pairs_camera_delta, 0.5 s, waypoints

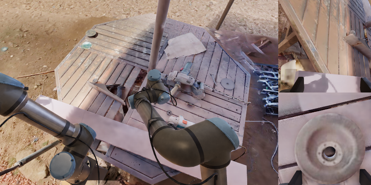R 81 56 1132, 0 50 87, 80 51 -30, 88. L -721 -18 999, 74 4 67, 67 -12 -73, 87. Camera 1010, 0 -50 -87

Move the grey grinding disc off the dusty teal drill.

R: position x=+4 y=-6 z=+3 rotation rx=-0.1 ry=+0.1 rz=+0.0 | L: grip=+1
